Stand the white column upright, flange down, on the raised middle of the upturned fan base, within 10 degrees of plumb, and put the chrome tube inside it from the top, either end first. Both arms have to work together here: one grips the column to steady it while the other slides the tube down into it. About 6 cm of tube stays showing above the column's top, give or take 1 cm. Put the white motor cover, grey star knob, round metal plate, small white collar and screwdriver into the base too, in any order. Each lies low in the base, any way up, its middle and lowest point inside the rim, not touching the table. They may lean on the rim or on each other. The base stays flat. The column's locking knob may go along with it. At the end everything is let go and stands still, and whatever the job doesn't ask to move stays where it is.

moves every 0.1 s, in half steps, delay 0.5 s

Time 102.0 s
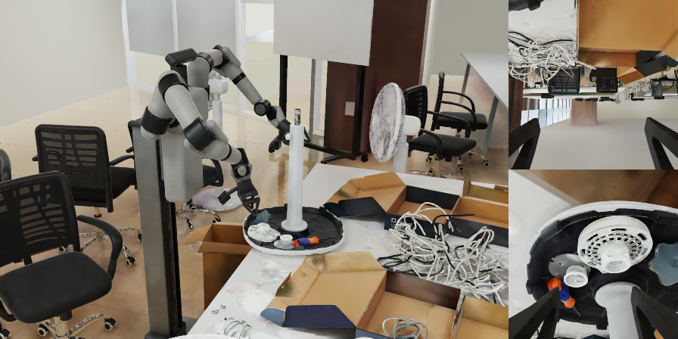C520 R495704689525597507475500597059e450601621 L554664778574558467541500591089e460575805

R471438443501504497500e413446502
R481462466e444468505
R490486484e477488502
R495496498
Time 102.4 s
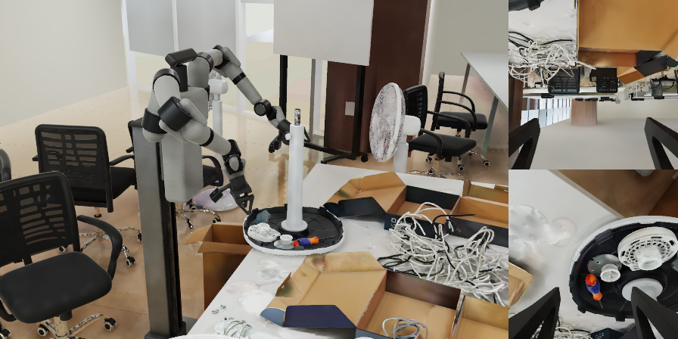C520 R487689668525597506474500597059e433586616 L554664778574558467541500591089e460575805

R496500501
hold
hold
hold
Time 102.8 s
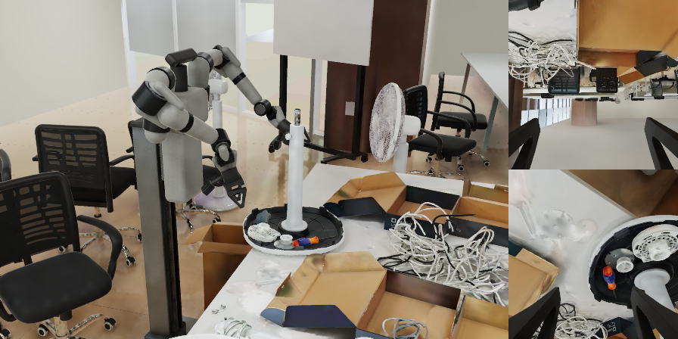C520 R485683662527596506477501597059e422578616 L554664778574558467541500591089e460575805

hold
hold
hold
hold
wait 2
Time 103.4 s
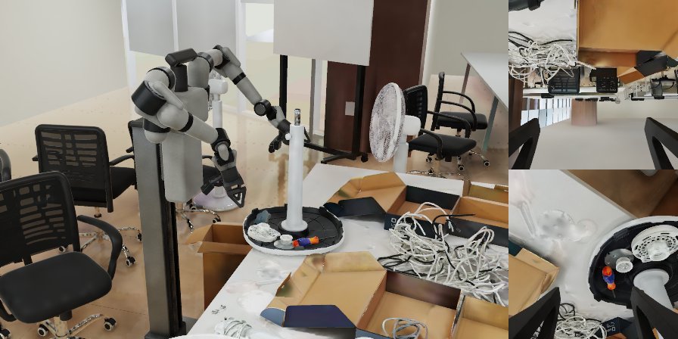C520 R484683662527596506476500597059e422578616 L554664778574558467541500591089e460575805

hold
hold
hold
hold
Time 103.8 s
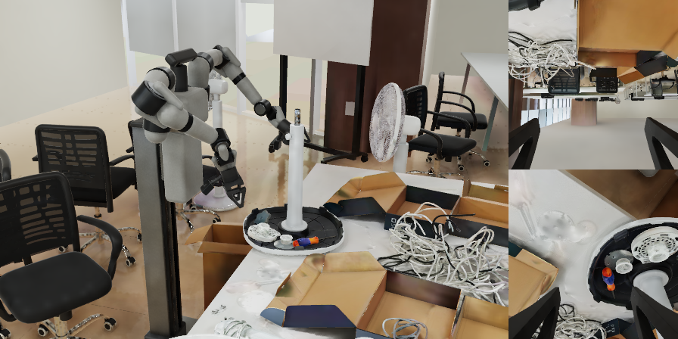C520 R484683662526596506476500597059e422578616 L554664778574558467541500591089e460575805

hold
hold
hold
hold
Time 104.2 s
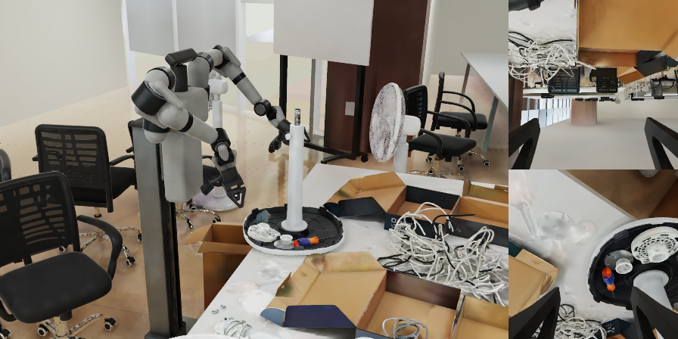C520 R484683662526596506476500597059e422578616 L554664778574558467541500591089e460575805

hold
hold
hold
hold
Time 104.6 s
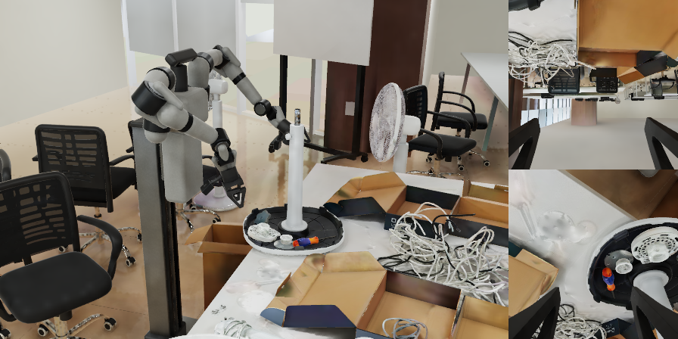C520 R484683662526596506476501597059e422578616 L554664778574558467541500591089e460575805

done
